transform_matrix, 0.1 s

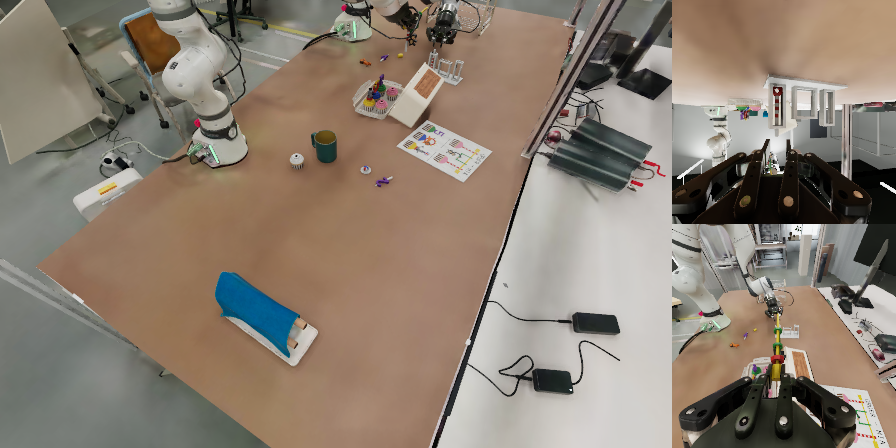R 472 -63 366, 6 75 -66, 100 -9 0, 17. L 466 390 116, 20 -97 -15, 98 20 -1, 28. Camera 861 -1148 858, -32 50 -81, 86 50 -3
right matrix: 0.058 0.996 0.063 0.472 0.658 -0.086 0.749 -0.063 0.751 -0.003 -0.660 0.366; gripper: 0.017
left matrix: -0.038 0.979 0.198 0.466 0.147 0.202 -0.968 0.390 -0.988 -0.008 -0.152 0.116; gripper: 0.028

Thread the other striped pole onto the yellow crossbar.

right matrix: 0.056 0.996 0.068 0.473 0.631 -0.088 0.770 -0.064 0.773 0.000 -0.634 0.366; gripper: 0.000
left matrix: -0.039 0.976 0.212 0.465 0.165 0.216 -0.962 0.369 -0.985 -0.002 -0.170 0.108
